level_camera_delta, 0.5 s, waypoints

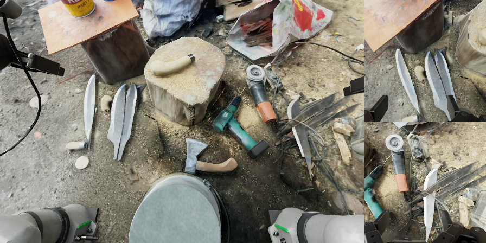R 452 373 258, 1 94 34, 100 0 -1, 83. L -347 352 315, 9 89 44, 97 2 -23, 89. Camera 711, 0 90 43, 100 0 0

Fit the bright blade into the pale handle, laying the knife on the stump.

R515570486474501498495 L594515545498526500500
